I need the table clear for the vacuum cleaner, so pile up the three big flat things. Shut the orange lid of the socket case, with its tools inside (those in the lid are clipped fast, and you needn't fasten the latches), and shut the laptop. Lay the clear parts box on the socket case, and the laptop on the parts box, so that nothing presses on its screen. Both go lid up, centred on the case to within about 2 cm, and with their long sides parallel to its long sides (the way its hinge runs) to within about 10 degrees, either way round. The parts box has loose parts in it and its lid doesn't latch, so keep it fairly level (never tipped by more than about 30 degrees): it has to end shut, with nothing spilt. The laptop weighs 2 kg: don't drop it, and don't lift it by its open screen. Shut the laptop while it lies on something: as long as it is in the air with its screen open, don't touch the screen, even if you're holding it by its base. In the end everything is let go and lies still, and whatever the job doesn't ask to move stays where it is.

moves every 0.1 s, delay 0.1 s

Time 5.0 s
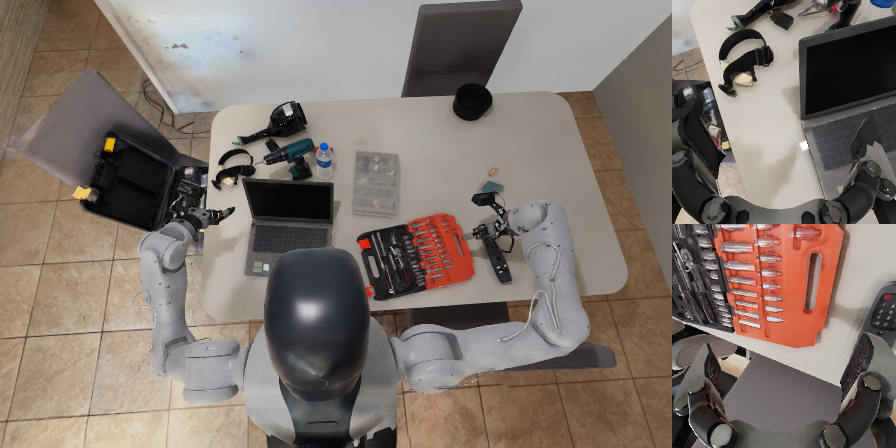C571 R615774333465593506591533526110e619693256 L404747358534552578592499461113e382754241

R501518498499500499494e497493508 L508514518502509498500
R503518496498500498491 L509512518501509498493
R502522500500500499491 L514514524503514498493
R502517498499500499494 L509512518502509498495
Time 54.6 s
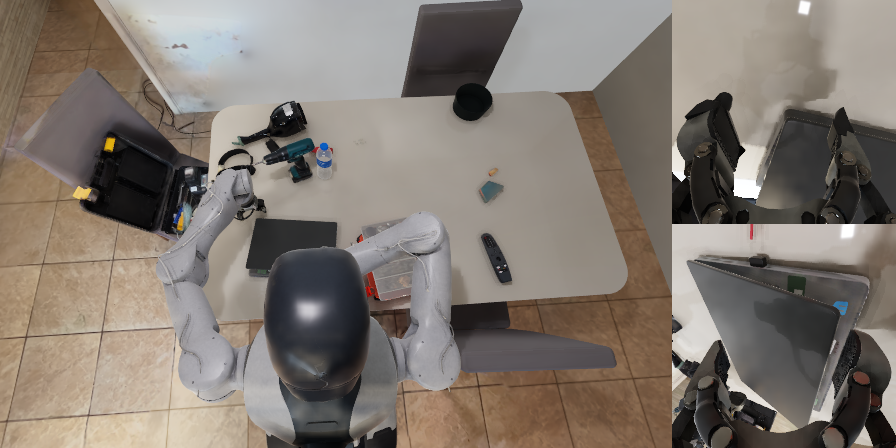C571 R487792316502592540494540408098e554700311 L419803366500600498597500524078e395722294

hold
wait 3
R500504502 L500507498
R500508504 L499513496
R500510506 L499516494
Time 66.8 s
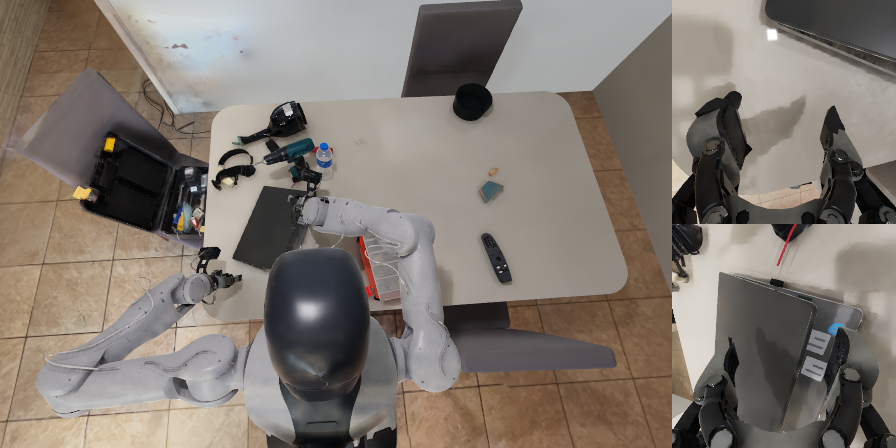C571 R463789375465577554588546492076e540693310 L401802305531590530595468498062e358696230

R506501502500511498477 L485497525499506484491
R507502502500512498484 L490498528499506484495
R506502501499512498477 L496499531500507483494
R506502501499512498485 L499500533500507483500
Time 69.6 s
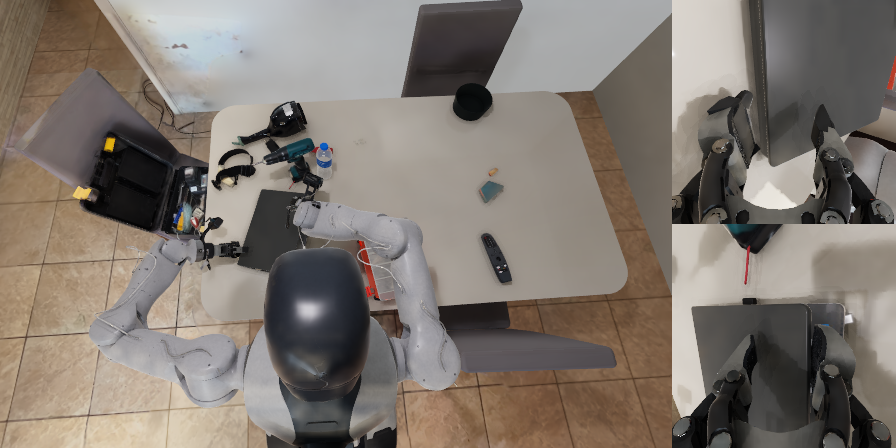C571 R464797376477579557589541479048e536700310 L413803330576561520564425486048e362719253

L498501499
L498501499
L498501499
hold
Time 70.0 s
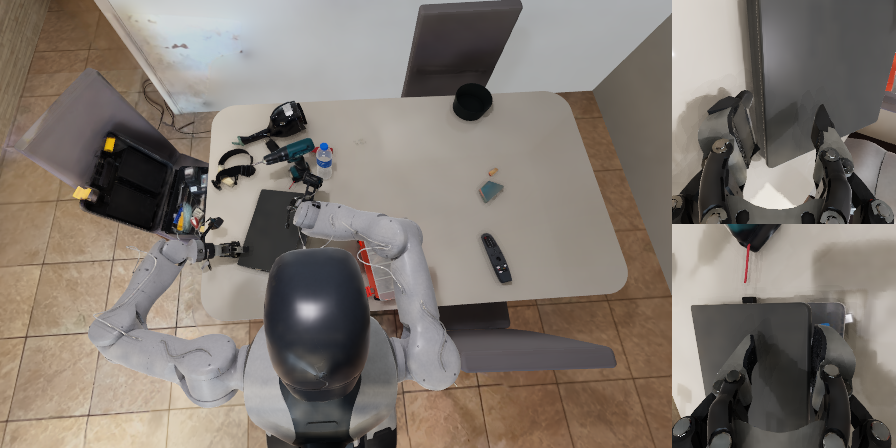C571 R464797376477579557589541479048e536700310 L413803330576562520564425486048e362719253

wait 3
R500497501 L501500497500501499500
R500494502500499502500 L503499494500502498500
R498495501 L505499494
R496497500 L506500496
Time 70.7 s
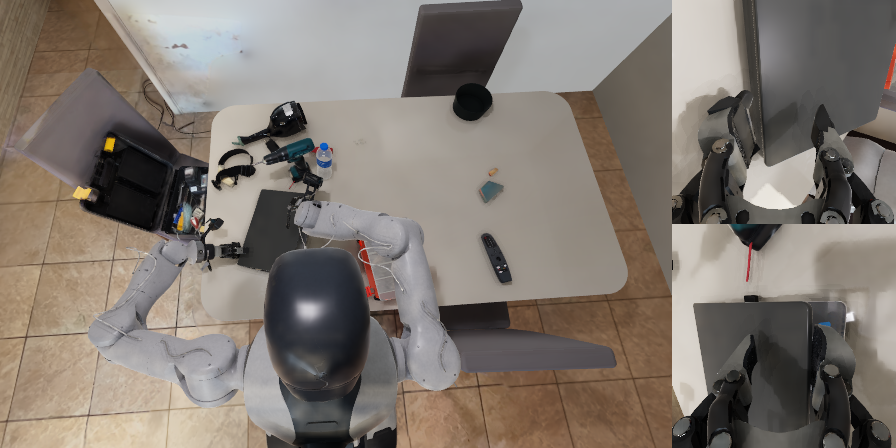C571 R464796375476579556588542480048e536699310 L413803329577560519563424485048e362719252

R495498499 L507500497
R494498499 L508499496
R493498499 L509499495499501499500
R492498498500499501500 L509499494
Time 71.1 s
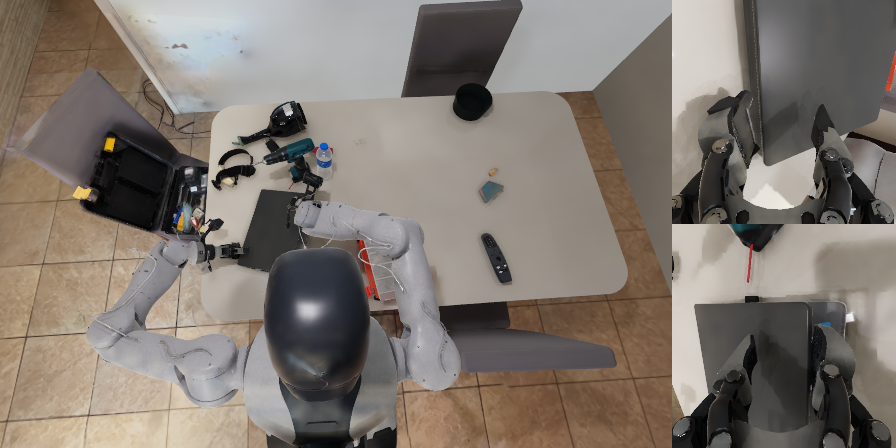C571 R464796376476579557589541479048e536699310 L413803328576561520564425487049e362718252

R492499498500498501500 L509499494500500498500
R491499498500497501500 L510499493500499498500
R491499498501496501500 L511499491499499498500
R491500498501495501500 L512498490499499499500
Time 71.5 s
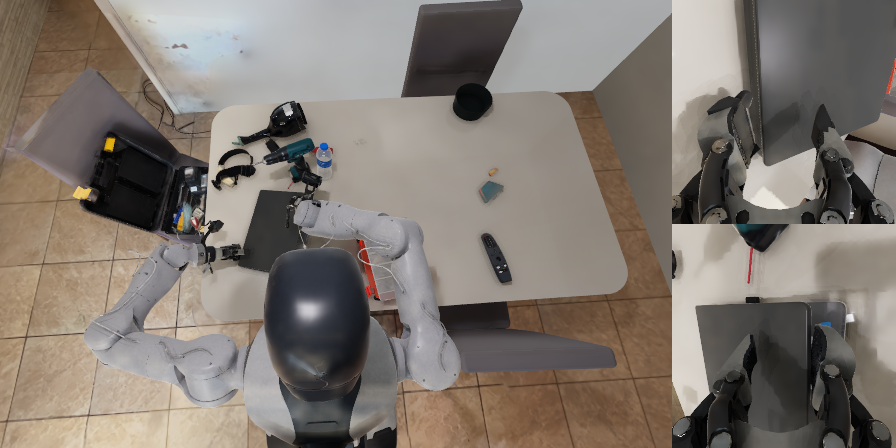C571 R463795376475578557589542482048e536699310 L414803327576561522564424489049e361717250

R491500497500495500500 L511498491499499499500
R492500498500496500500e501505501 L511497490500499498500
R492500498501496500500e502505501 L511497492500499498500
R492500498500497502500 L511497492500499498500
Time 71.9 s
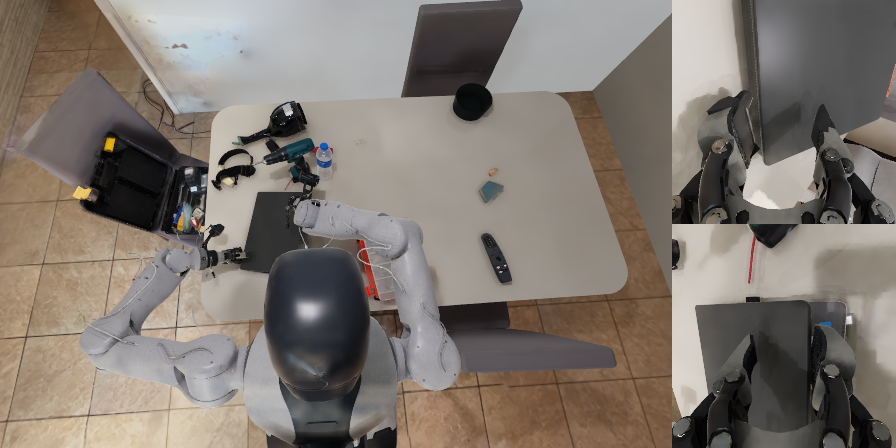C571 R461795376472578556590541487049e536700310 L416803324575562525565424492049e360715247

R492500498500496501500 L511497492500498499500
R492500498500496501500 L511497491500498499500
R492501497500496501500 L512496491500499498500
R492500497500496501500 L511496492499499498500
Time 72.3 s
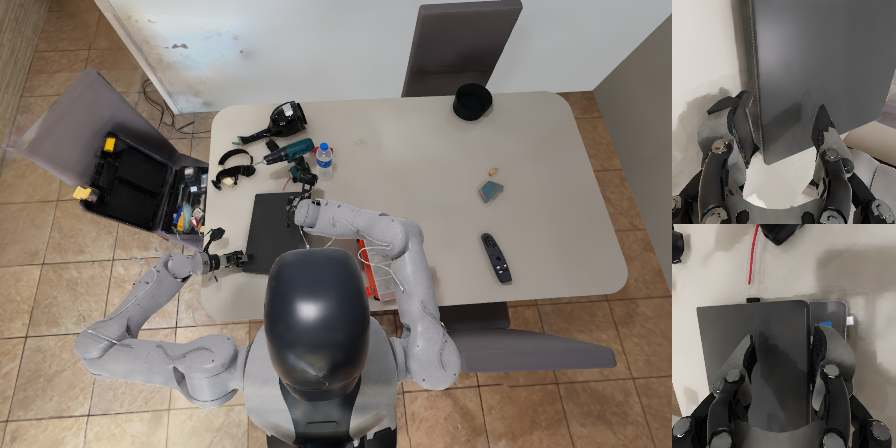C571 R460795376469578555590542491049e536700310 L418803321574562528565424495049e359713245

R493500498500496500500 L510496493499498498500
R492500498500496500500 L511496493
R492500498501496501500 L512497492500499498500
R492500498501495501500 L512497492500498499500
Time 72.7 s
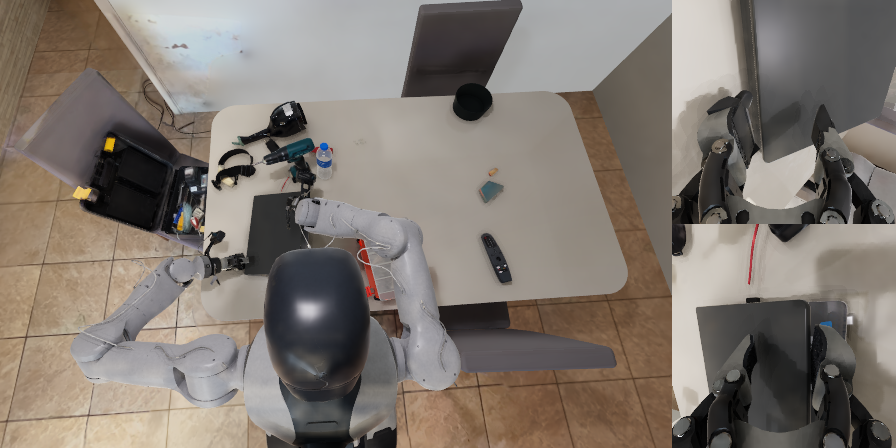C571 R459795376467578554591542496049e536700310 L419803320572562530565424499049e359711243

R492501497500495501500 L512497492500498498500
R492500497500496500500 L513496491500499498500
R492500497500496500500 L512497491499499498500
R491500497501496501500e501505500 L513497491499499498500
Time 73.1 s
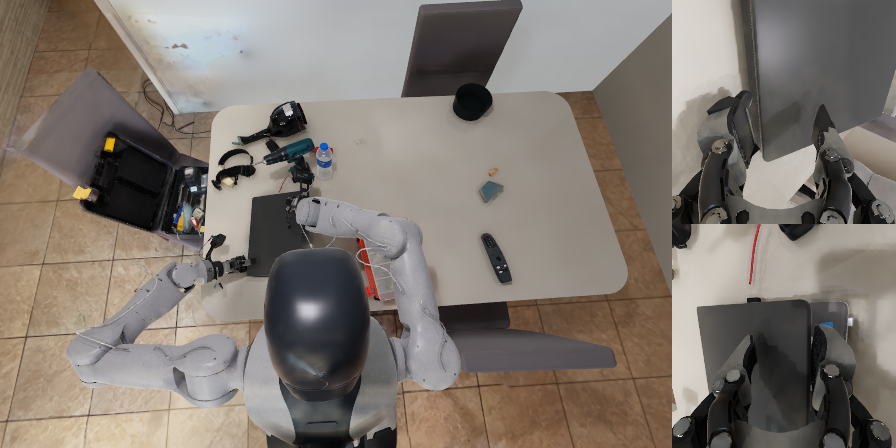C571 R457795376464577552591541501049e536700310 L421803317571563533566425502049e358710241

R492500497501496501500e502505501 L513497492500498498500
R492501496500496501500 L514496492500498498500
R492501496499496501500 L514496491499499498500
R492501496499496501500 L514496491499499498500
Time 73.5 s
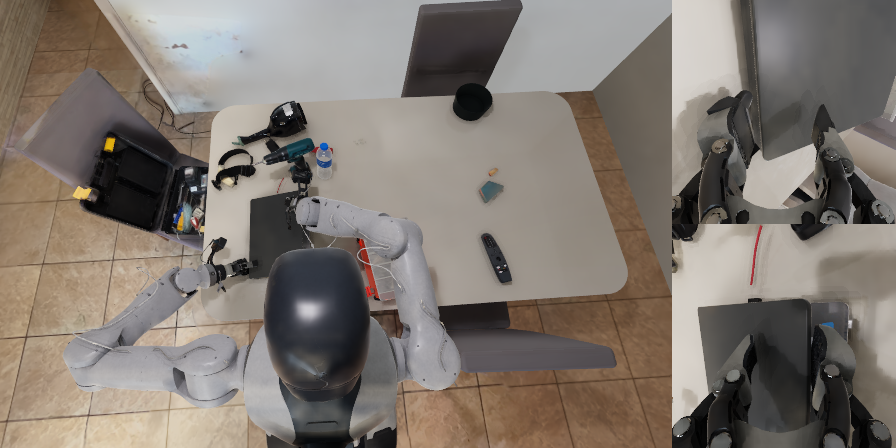C571 R456795376462577551591542506049e536701310 L423803315569563536566425506049e358708239

R492501496500496501500 L513496492500499498500
R492501496501496500500 L514496492500499497500
R492501495500495500500 L513497493499498497500
R491501495500495501500 L514497492
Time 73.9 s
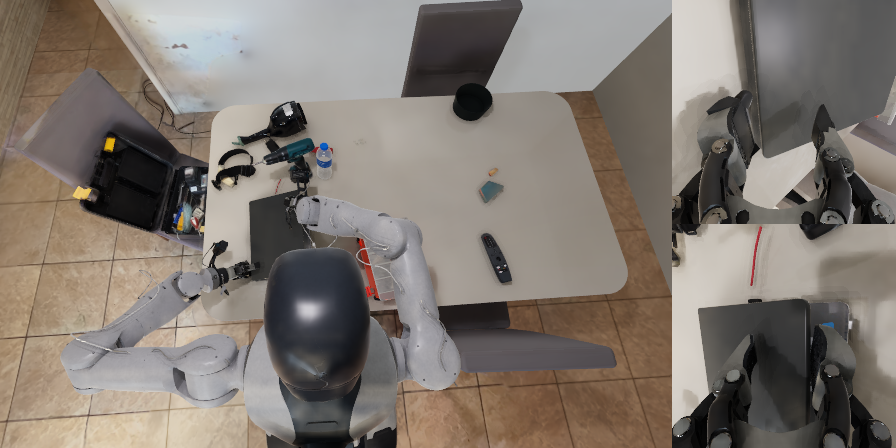C571 R455795376459577550591541510049e536701310 L424803314567563539565425509049e358707238

R491501495500496501500 L515496492500499498500
R491501495500496501500 L514496492500499498500
R492502495500496500500 L512496493
R493502495500497500500 L511497494500500498500
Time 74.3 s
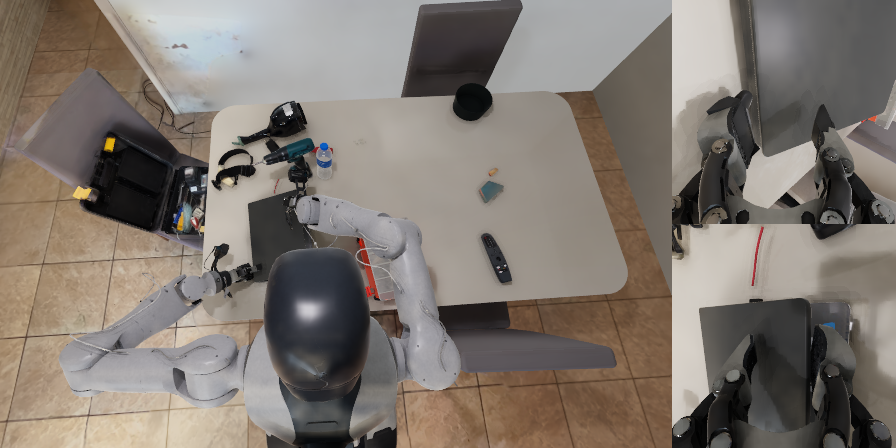C571 R454795376457576549590542514049e535701310 L426803311566563540565425511049e358706237

R498501500e504505501 L505499497
R503500504e507505502 L499501498
R508499506499500501506 L493501498
R511499507500500501506 L489501498
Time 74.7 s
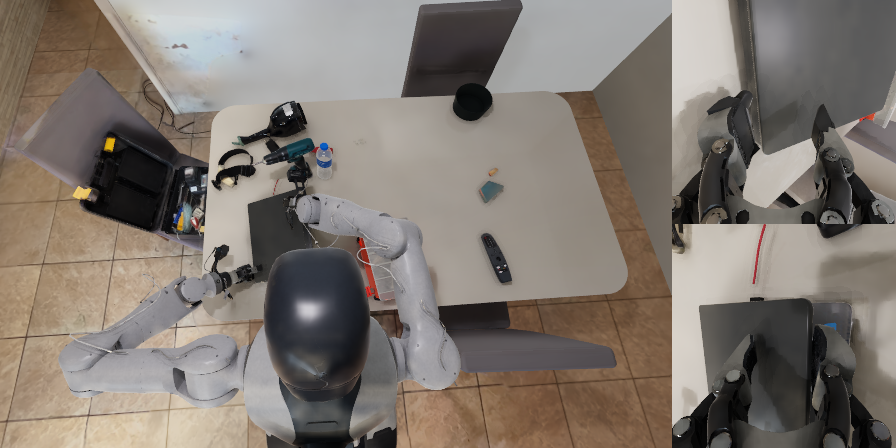C571 R454795377455576547589542516050e537702310 L426802311568561541563423511048e358706237

R511500505500501500505 L489501498
R508501503500501499516 L492498498
R504500502500500499516 L494496498
R503500501500500499510 L495495498
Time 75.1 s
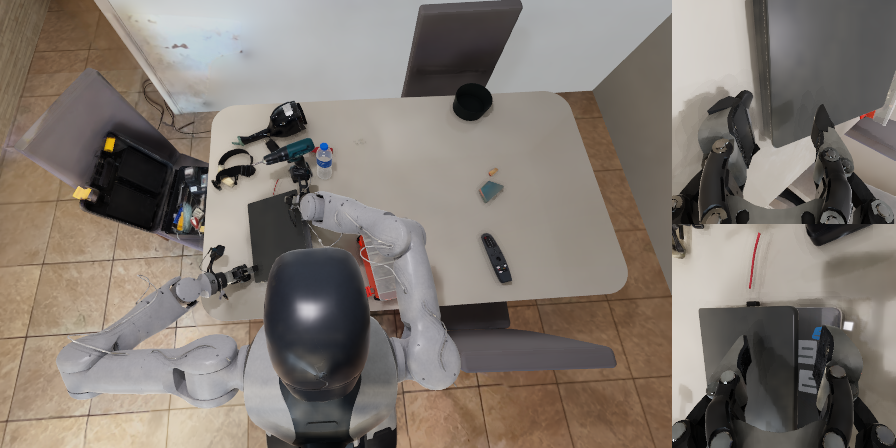C571 R456794378455576547589543516067e538702310 L422802310567562540564424511048e358704236

R504501502 L497494499
R504501502 L497493500
R504501502 L497493500
R503501501 L497494501
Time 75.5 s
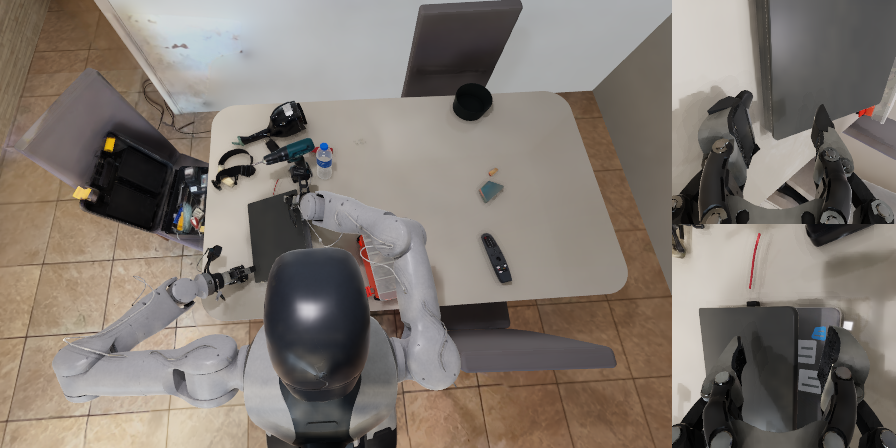C571 R456794378455576547589543517069e538701310 L420800310567562540564424512048e357703235

R502501501 L499497501
L500498501
hold
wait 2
R502497493499500500487 L497485503499500505500
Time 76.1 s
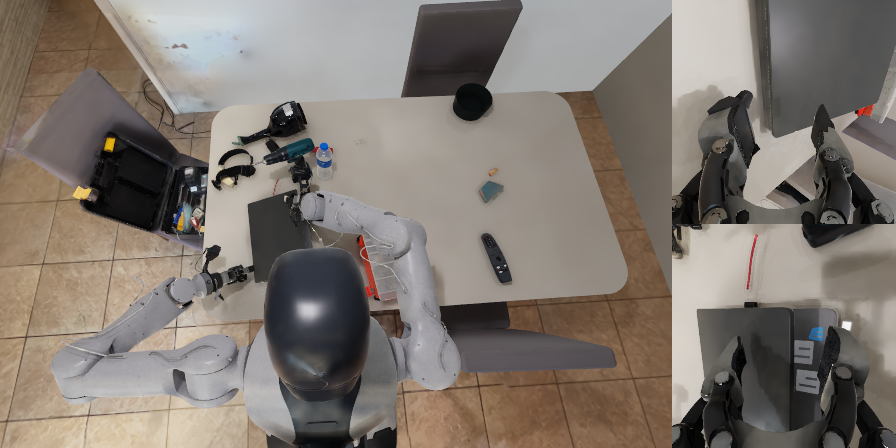C571 R457794378456576547589542516069e539701310 L420799310567562540563424511048e357700233

R503494486497500500487 L492472505499500511500
R503491482497500500477 L494465512501500514500
R503490482497499500484 L496469513500500514500
R504495473497499500488 L504477519500501512511
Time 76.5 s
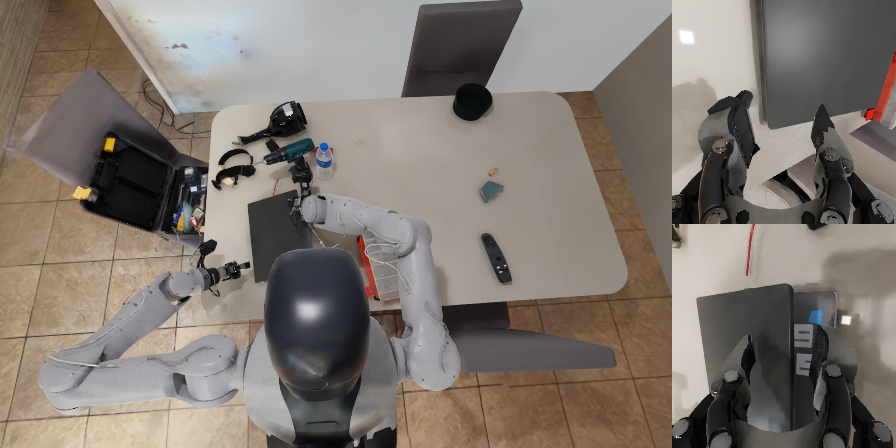C571 R458792372456578544590542515044e542697310 L417789312554574539576437514048e358696231

R505498467497499500500 L509485524501501511511
R504500469497499500500 L512490521501501508507
R504500470 L513493521501501508515
R505501466498499500500 L513496524500501509514
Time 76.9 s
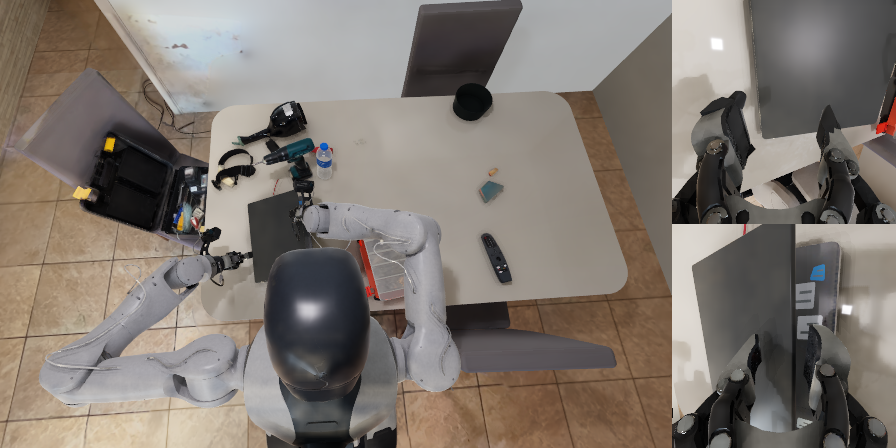C571 R461792361456579542590542515040e547693310 L419786321542582538585449515063e358699235

R505502463497498500500 L517494525500501508509
R505502465497499500500 L516494527501501508515
R506503464 L516495529501501509514
R505503468498499500500 L514496526500500508510
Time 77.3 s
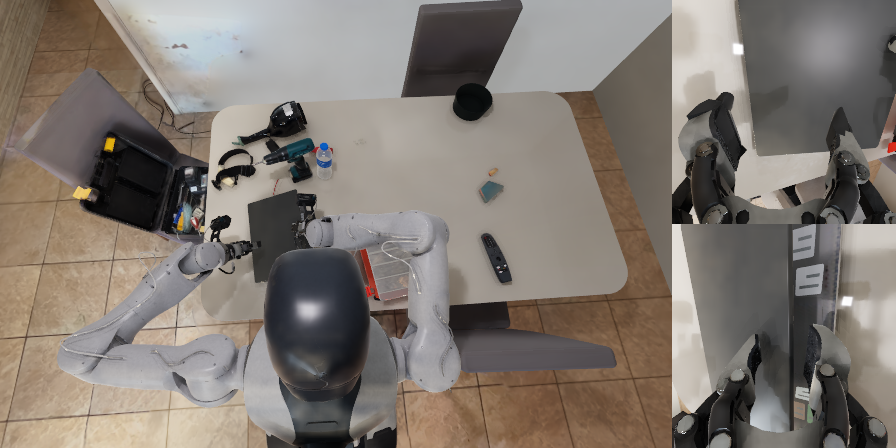C571 R463794346456581539590542515040e551691310 L424785330531588537591461515083e359708245

R505504467497498500500 L515495527500500509516
R506504466 L515495529500500510514
R505504470498499500500 L516496525500501508509
R506505469497499500500 L515497525500501509514
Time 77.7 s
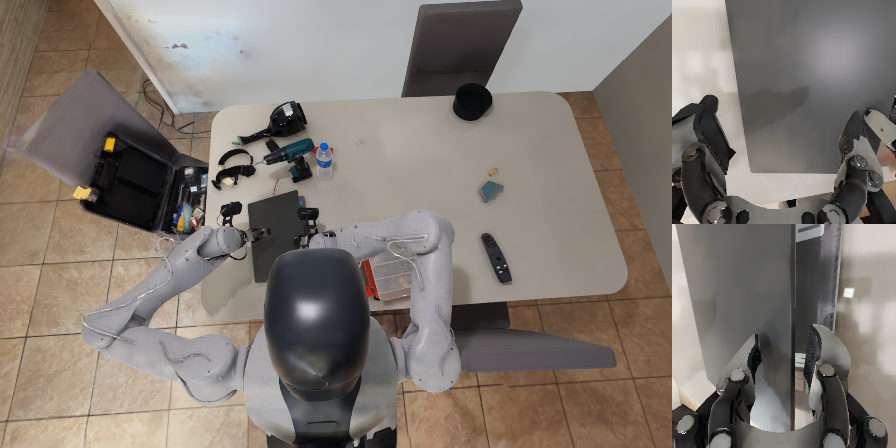C571 R465795334455582536590542516040e553691310 L429783340519591537595474516098e364715260

R507506466 L516498529500501511513
R505505471497499500500 L515497523500501508509
R502504480497499500504 L515500523500500509509
R501501487 L514503528499502510508e527496539
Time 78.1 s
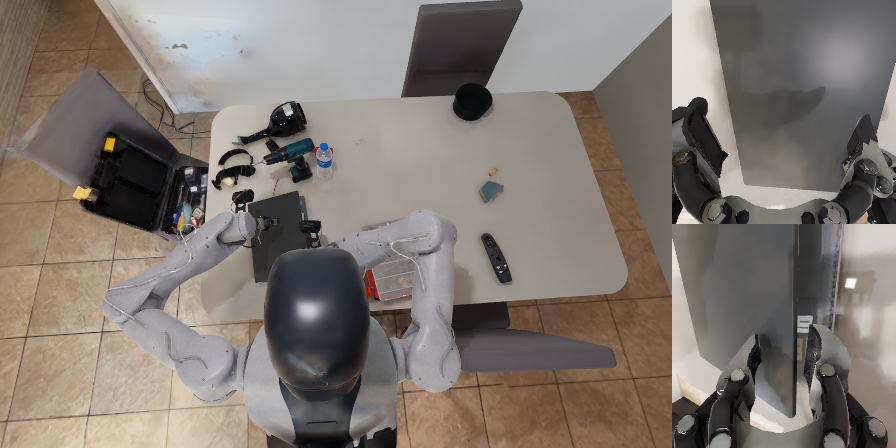C571 R467797324455583534589542515041e555692310 L434783350507593536598486516113e371716273

R500501491 L512501520499503506506e520497527
R499500495 L504500508
hold
hold
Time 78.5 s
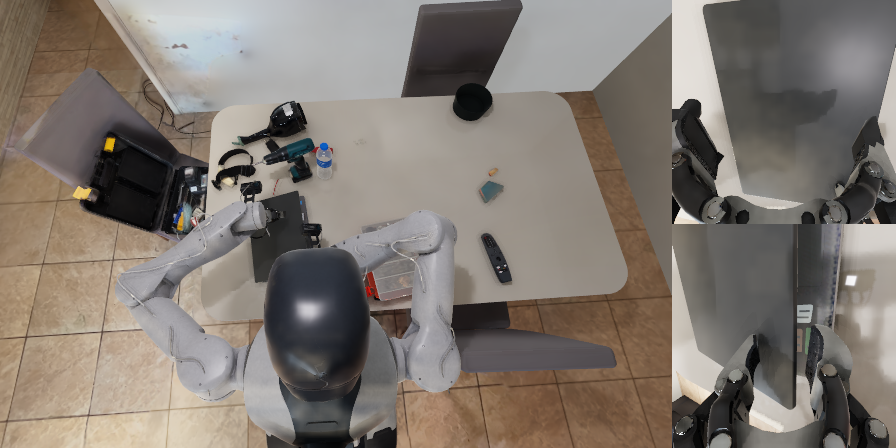C571 R467797322455583534589542515043e555692310 L436783355503594535599492514118e376715281

hold
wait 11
R498499500500500502540 L508504510501504505500
R496498500500500503540 L516508521502508510500
R495497501500500503540 L521510527503510513500
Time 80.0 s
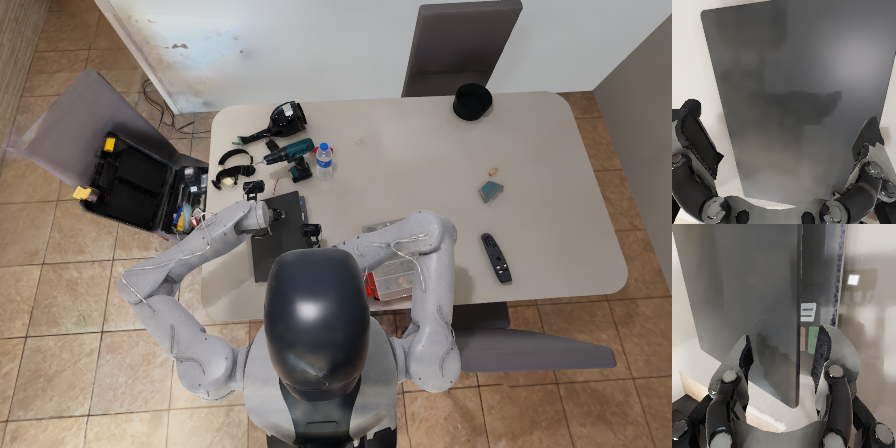C571 R466797322453582533588544515075e555692310 L440785359499593536600498508118e381715285

R495497501500500503525 L520510528503509513500
R495497501500500503513 L520510527503506512500
R495497501500500503500 L519510527503504512500
R494496501500500503500 L517511524502503511500
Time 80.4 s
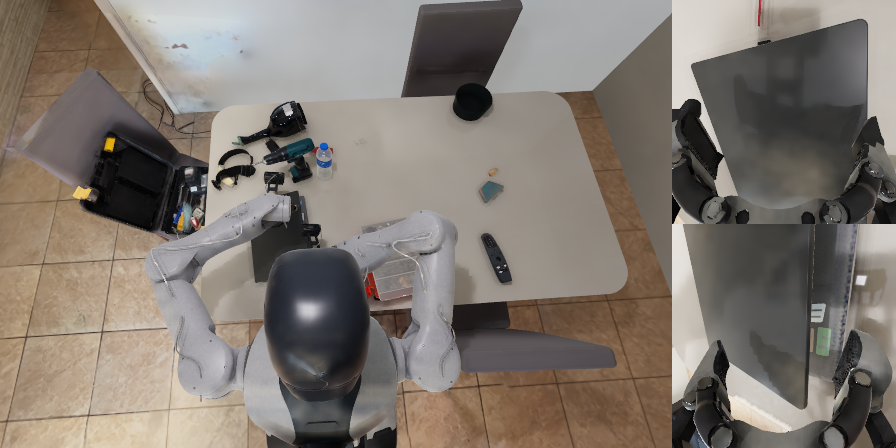C571 R464795322450580533587548515099e556693310 L448789369487591540599515499118e395714296

R494496501500500503500 L515511521502502510500
R494496501500500503500 L506514512502500506500e522512506
R495497502500500503500 L499516503501498503500e509516500
R495497502500500503500 L494520497499496500500
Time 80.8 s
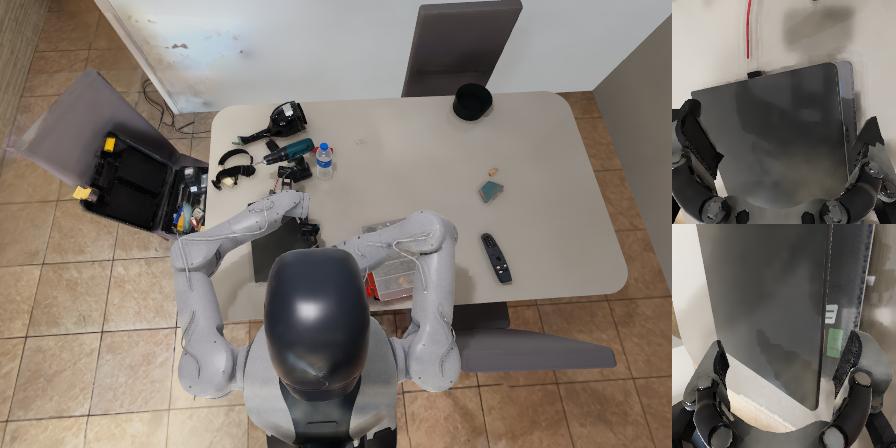C571 R462794322447578533585551515099e556694310 L450794375478588542597525498118e405716300

R495497501499500503500 L496519497500496500500
R493498500 L493512497
R493499500 L489506497
R491498499 L485502497
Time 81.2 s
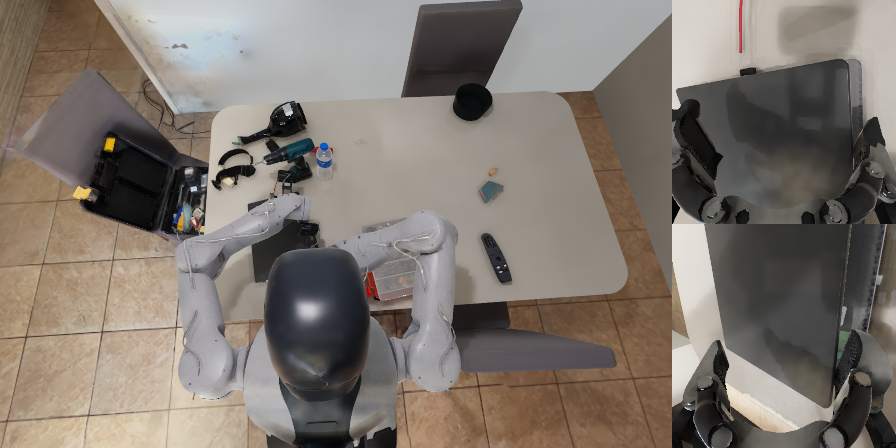C571 R460794322446578532584553514100e556694310 L450798374478588543597524500120e405719299

R491497498 L483502497
R491496497 L481501497
R491496497 L480501498e487506493
R489497497 L480501498e487507492
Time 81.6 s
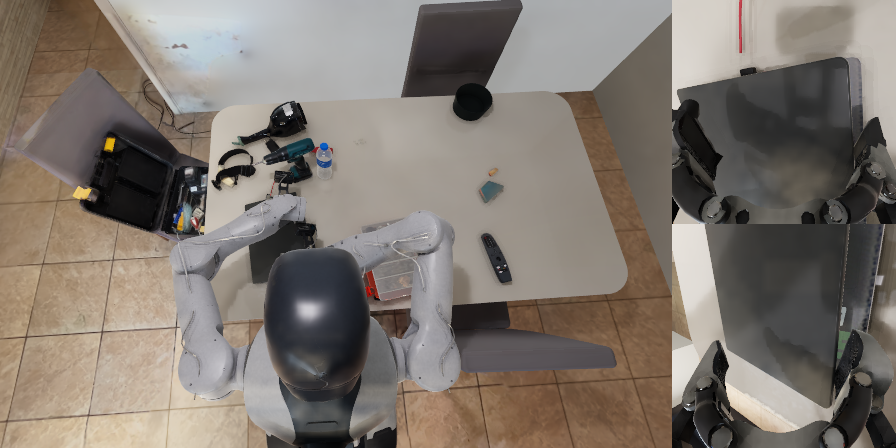C571 R458793321445577532584553514100e554695311 L447797374478588542597524500121e402720298

R487499497 L480503497
R483498496 L477503496
R480498496 L475503495
R479497496 L474502496499497501500
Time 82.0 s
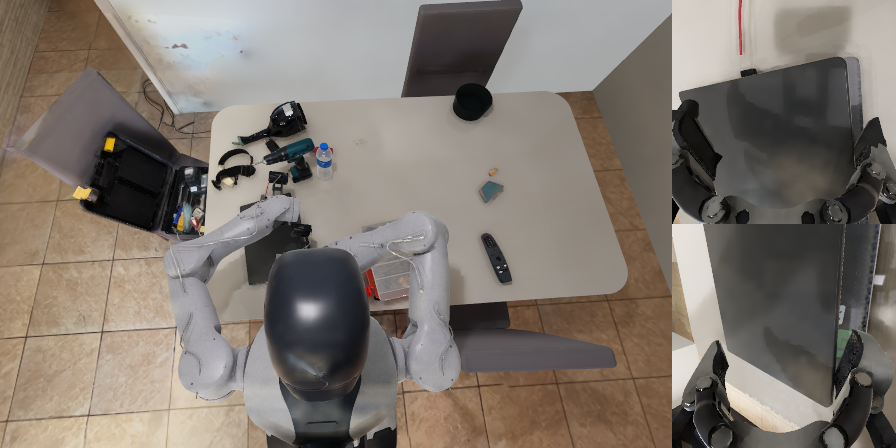C571 R453793320446578532584553514100e550696311 L441797372478588542597524500121e398721296

R479498495 L474502496499497501500
R479498495 L474502496500497500500e485506489
R479497495 L474502496500497500500e485508488
R479497495 L475503495499496501500
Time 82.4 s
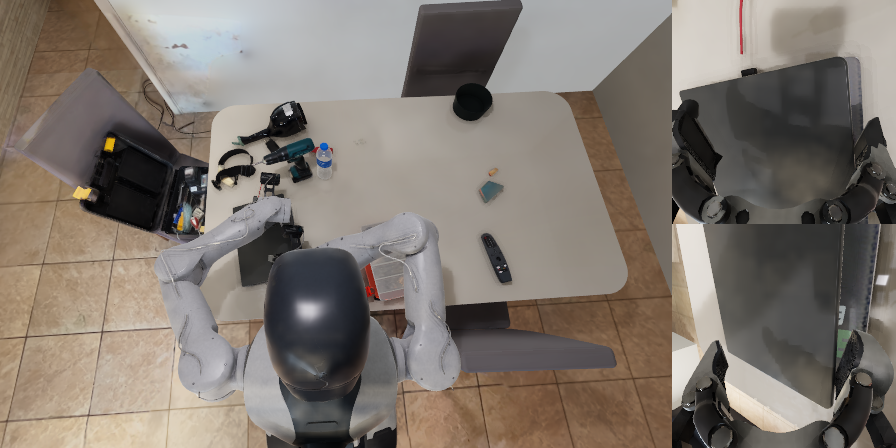C571 R446793319446578532584553514101e544698311 L434797371478588542597523502121e393721293

R479497496 L475503495499496501500
R479497496 L474502495499496501500
R479497495 L474502494499496501500
R479498495 L474502494499496501500
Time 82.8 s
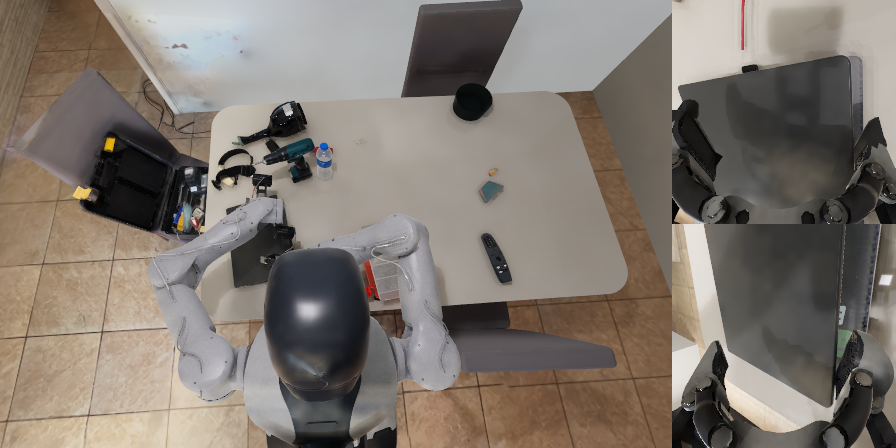C571 R440793318446578532584553514101e539699310 L428797370477589540597524504121e389722290

R479498495 L474503494499496501500e489507488
R479497495 L475503494499496501500e489508488
R479497495 L476503494499496500500
R478497495 L475502494499496501500
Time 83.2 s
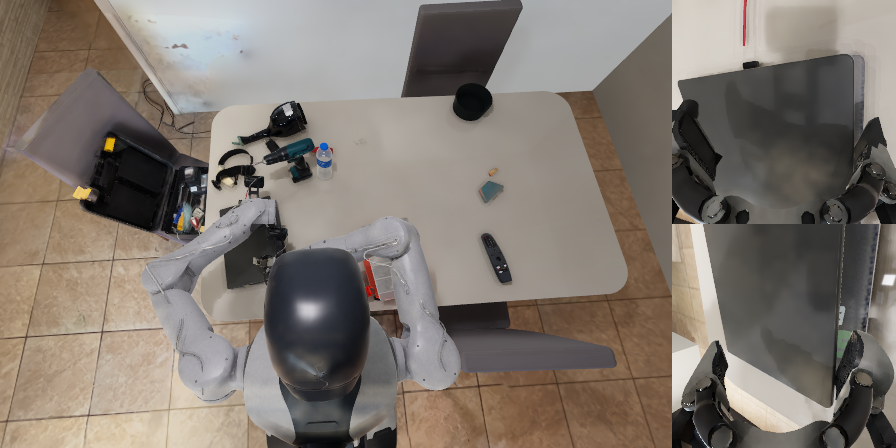C571 R434793317446578532584552514101e534701309 L422797368476589539597523507121e385723286

R478497495 L474502494499496501500
R479497494 L475502494499496501500
R479497494e489513497 L474502494499496501500
R479497494e490515497 L474502495499496501500
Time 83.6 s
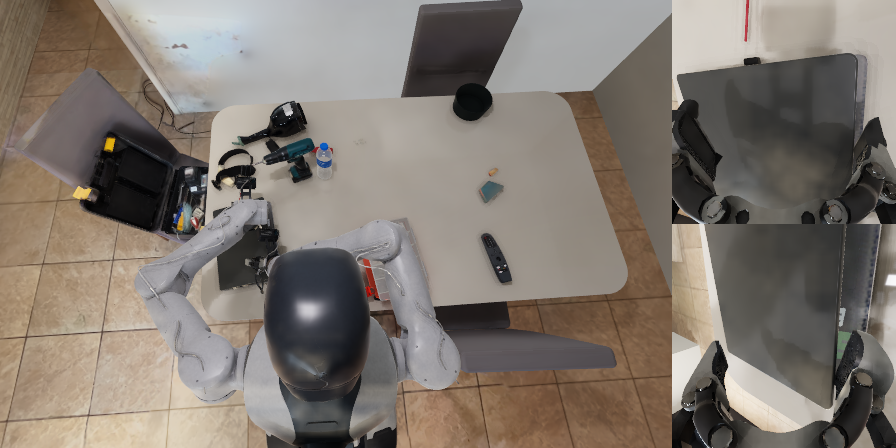C571 R427793316446578533584552514101e528703308 L415797366475589537597523510121e382723284

R479497495 L473502494499496501500e491505488
R479497495 L474502494499496501500e491505488
R479497494 L474503494499495501500
R479497494e488514495 L474502494499496501500
